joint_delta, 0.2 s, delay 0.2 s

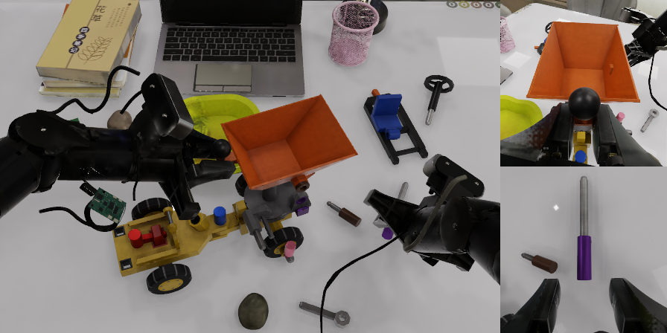R joints 1 89 -47 13 21 29, 341 -258 62, 43 10 -90, -48 -82 -33, 42. L joints -23 104 -77 -66 48 86, 369 -3 208, 30 -81 -50, -94 -34 0, 14. Camera 6 -37 726, 56 -1 -83, -1 -100 0

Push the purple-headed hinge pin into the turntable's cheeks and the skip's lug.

R492537494546482450499 L500500497501500498486
